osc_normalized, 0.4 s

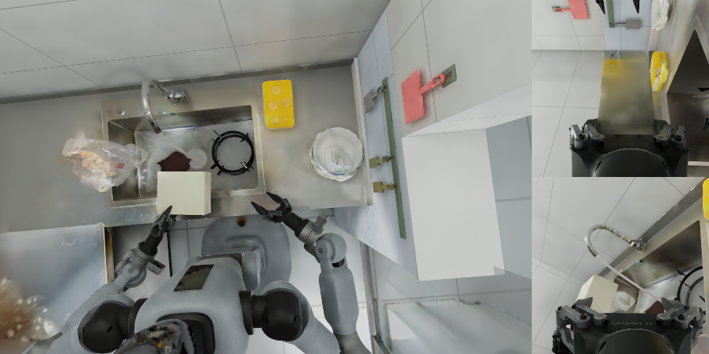R 284 -173 202, 63 74 -24, 25 -49 -84, 102. L 276 133 181, 78 -63 6, 3 -5 -100, 78. Camera 301 -244 1191, 5 4 -100, -9 -99 -5

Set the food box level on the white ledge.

[0.076, 0.269, 0.080, 0.488, 0.294, 0.165, -1.00, 0.289, -0.289, 0.129, 0.048, 0.014, -0.611, 0.27]
